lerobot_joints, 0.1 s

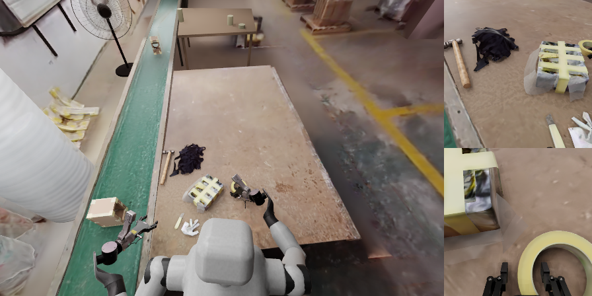R joints 23 21 -34 -81 13 43 23, 521 -47 21, 48 50 -72, 72 -70 0, 43. L joints 52 24 -55 -118 -23 23 -59, 259 428 156, 76 -32 -57, -39 -92 1, 69. Camera -58 0 1222, 62 4 -78, 5 -100 -1
{"right_j1.pos": 23.2, "right_j2.pos": 21.1, "right_j3.pos": -34.3, "right_j4.pos": -81.2, "right_j5.pos": 13.5, "right_j6.pos": 43.5, "right_j7.pos": 23.2, "right_grip.pos": 61, "left_j1.pos": 51.6, "left_j2.pos": 23.6, "left_j3.pos": -55.3, "left_j4.pos": -117.6, "left_j5.pos": -23.1, "left_j6.pos": 23.5, "left_j7.pos": -59.0, "left_grip.pos": 98}

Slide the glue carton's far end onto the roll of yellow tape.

{"right_j1.pos": 23.1, "right_j2.pos": 21.7, "right_j3.pos": -33.7, "right_j4.pos": -83.3, "right_j5.pos": 13.7, "right_j6.pos": 45.1, "right_j7.pos": 23.4, "right_grip.pos": 63, "left_j1.pos": 47.7, "left_j2.pos": 29.0, "left_j3.pos": -49.4, "left_j4.pos": -115.7, "left_j5.pos": -19.9, "left_j6.pos": 19.4, "left_j7.pos": -58.0, "left_grip.pos": 70}
